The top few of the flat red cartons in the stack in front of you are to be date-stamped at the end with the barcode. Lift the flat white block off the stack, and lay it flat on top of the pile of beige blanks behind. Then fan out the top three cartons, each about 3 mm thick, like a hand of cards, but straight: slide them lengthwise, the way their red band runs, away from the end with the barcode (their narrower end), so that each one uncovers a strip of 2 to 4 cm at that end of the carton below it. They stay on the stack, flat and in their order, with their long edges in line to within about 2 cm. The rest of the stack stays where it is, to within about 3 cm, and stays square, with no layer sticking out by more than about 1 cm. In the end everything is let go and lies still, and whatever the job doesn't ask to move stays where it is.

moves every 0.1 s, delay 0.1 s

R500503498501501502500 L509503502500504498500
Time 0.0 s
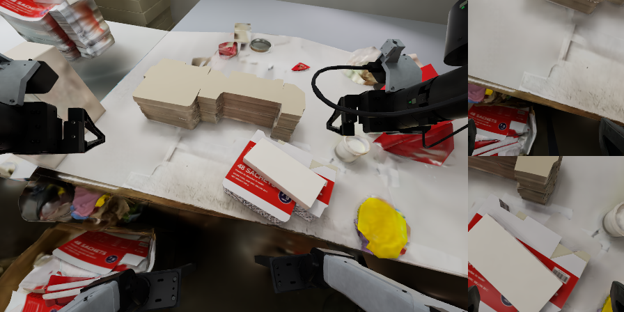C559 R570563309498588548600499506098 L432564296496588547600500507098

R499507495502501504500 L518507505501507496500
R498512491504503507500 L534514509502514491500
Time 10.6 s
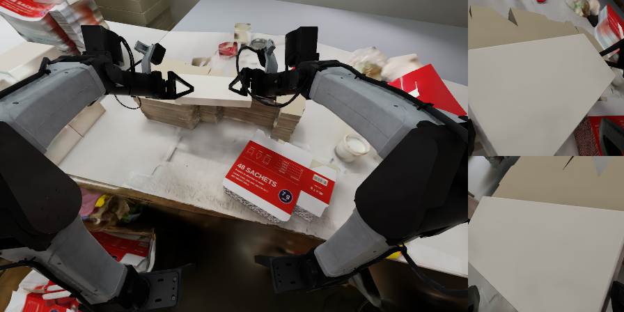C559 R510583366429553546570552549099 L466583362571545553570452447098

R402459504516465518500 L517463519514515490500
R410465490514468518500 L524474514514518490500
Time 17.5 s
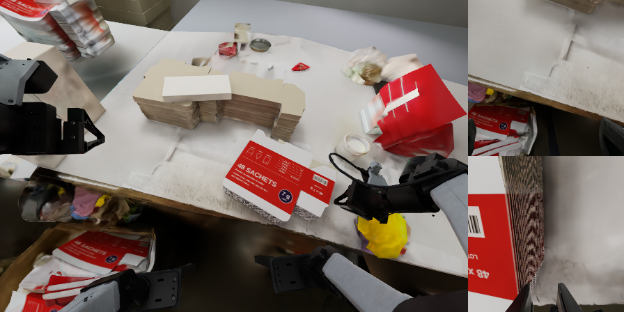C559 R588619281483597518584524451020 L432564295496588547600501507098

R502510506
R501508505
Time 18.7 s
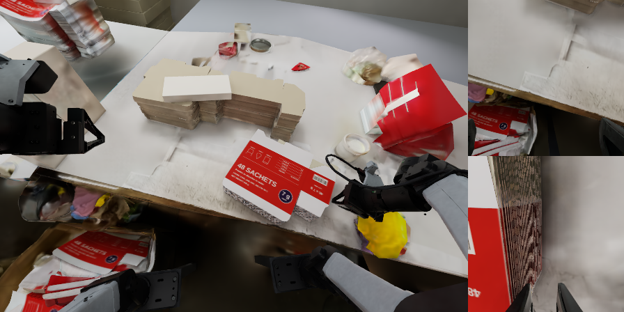C559 R589621283483597519585524452020 L432564296496588547600501507098

hold
R499499499500500501540
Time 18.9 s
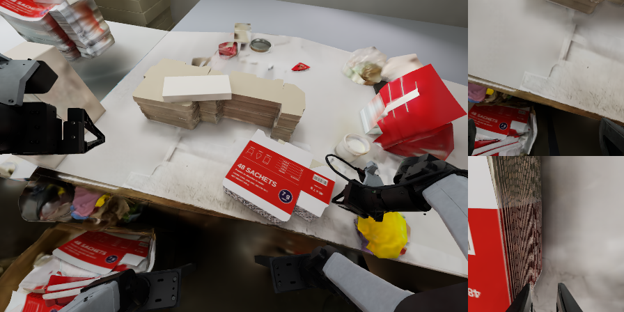C559 R589621283483597519584524452020 L432564296496588547600501507098

R499499499500500501540
R499499499500500501540
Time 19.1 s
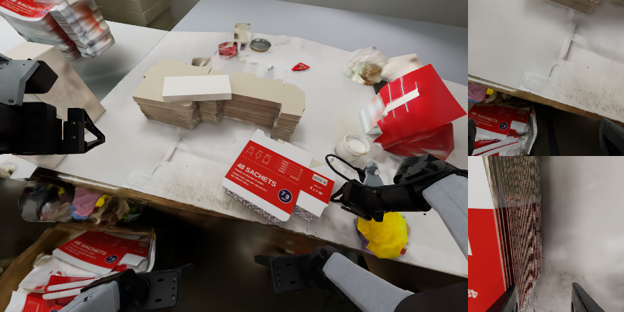C559 R589621283483597519584524452060 L432564296496588547600501507098

R499499500500501501527
R499499500500500501516
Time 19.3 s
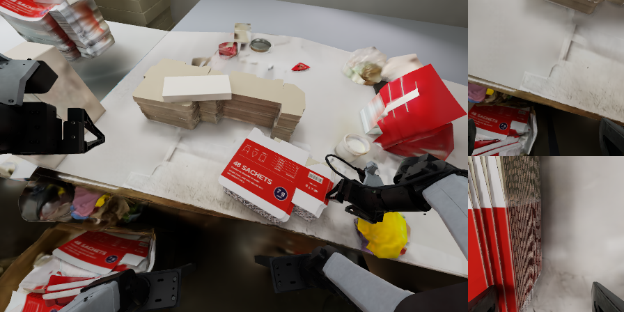C559 R589621283484597519584524452083 L432564296496588547600501507098

hold
hold
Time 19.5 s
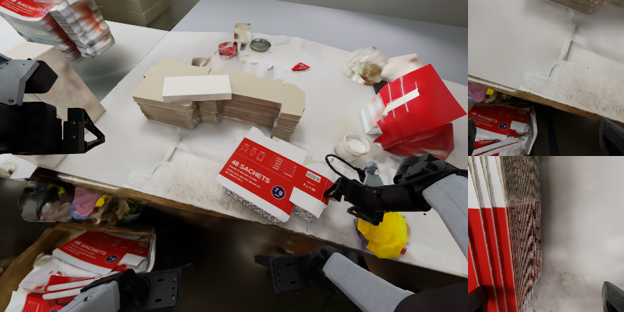C559 R589621283483597519584524452086 L432564296496588547600501507098

R499498500
hold
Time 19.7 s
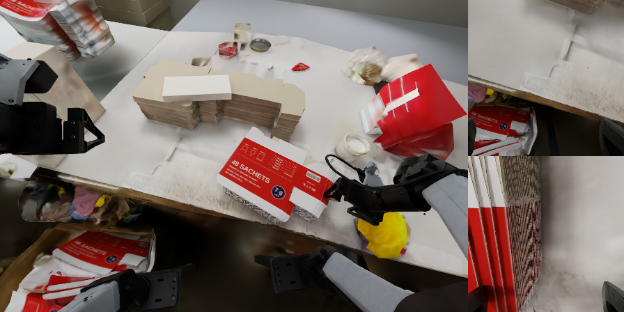C559 R589621283483597518584524452086 L432564296496588547600501507098

hold
R500498501
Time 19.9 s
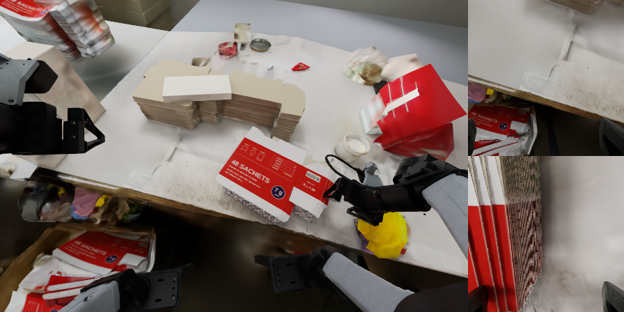C559 R588621282483597518584524452086 L432564296496588547600501507098

R501498501
R501498501
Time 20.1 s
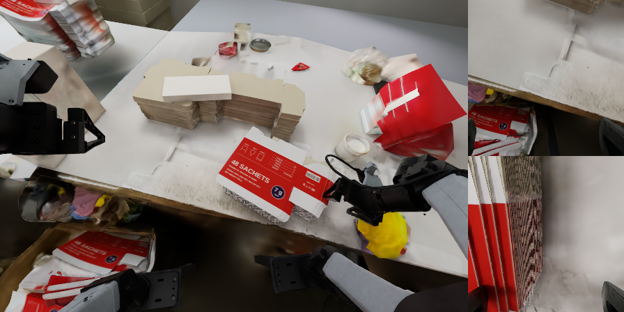C559 R588621282482597518584525452086 L432564296496588547600501507098

R501498501
R501498502
R502499502
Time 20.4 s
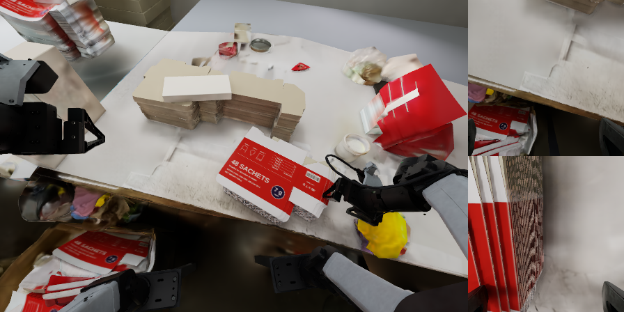C559 R588621282482597518584525452086 L432564296496588547600501507098

hold
hold
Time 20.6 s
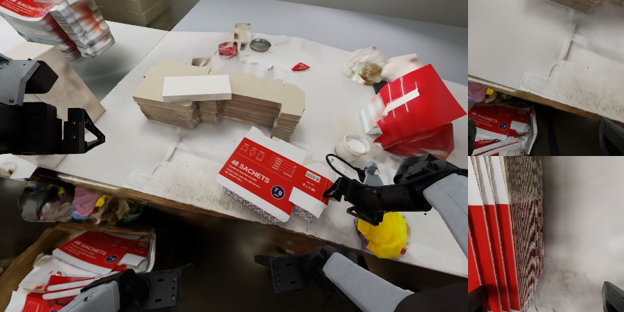C559 R588621283482597518584525452086 L432564296496588547600501507098

hold
R501500500500500499484
R501500500500500499484
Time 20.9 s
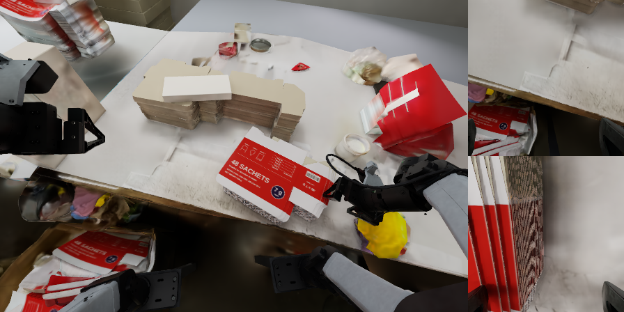C559 R588621283482597518584525452079 L432564296496588547600501507098

R501500500500500499492
hold
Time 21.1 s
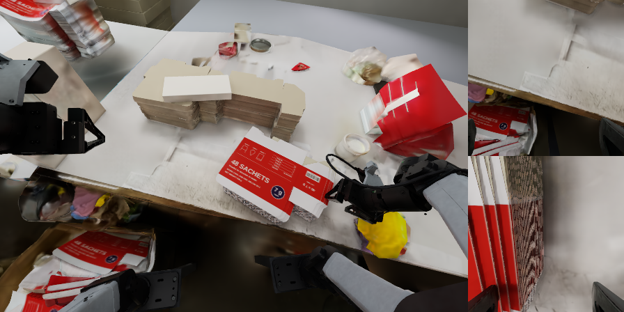C559 R588621283482597518584525452071 L432564296496588547600501507098

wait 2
R497500506501496498500
R493500513503492497500
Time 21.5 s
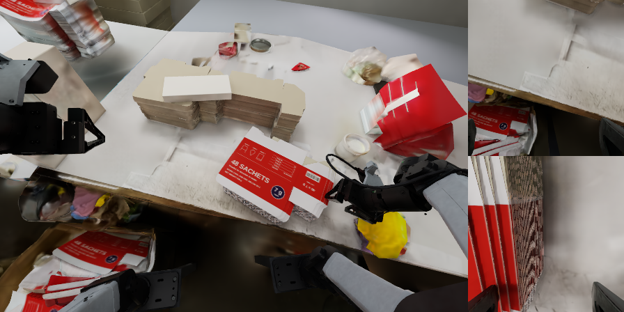C559 R588621283482597518584525452071 L432564296496588547600501507098

R486500518504488497489
R482500519504486497489
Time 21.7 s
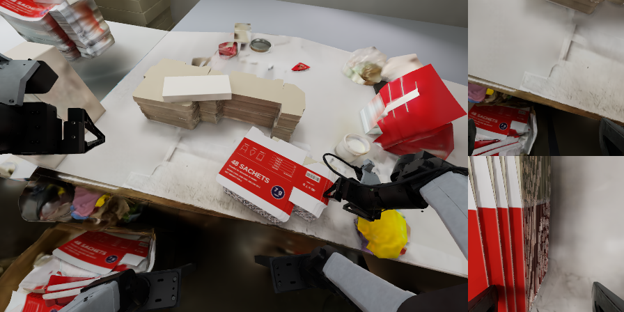C559 R586621285482597519588524458065 L432564296496588547600501507098

R486500514503490497494
R492500509502494498500
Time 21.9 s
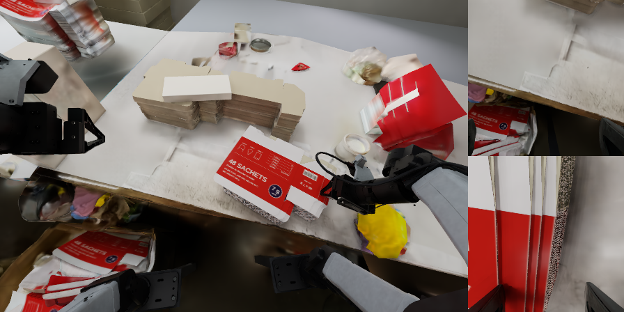C559 R583621288482597519591524466060 L432564296496588547600501507098

R503501494498503501500
R510501482495510503500
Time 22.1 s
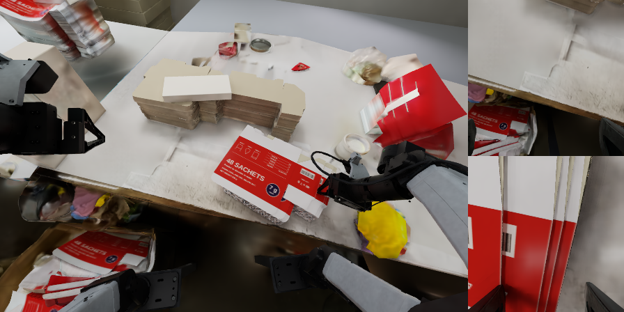C559 R583621288482597519591524467060 L432564296496588547600501507098

R513501480495512503500
R511501481495512503500
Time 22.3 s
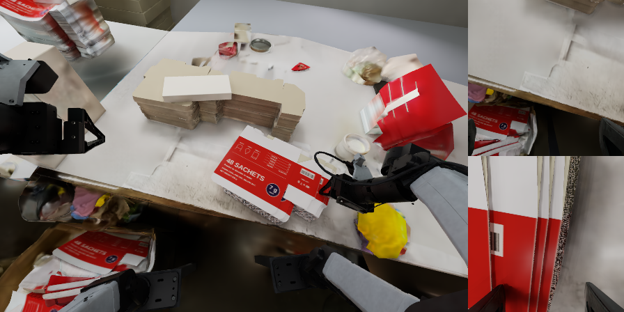C559 R586621286482597519588524459060 L432564296496588547600501507098

R505501489497506502484
R503501495499503501484
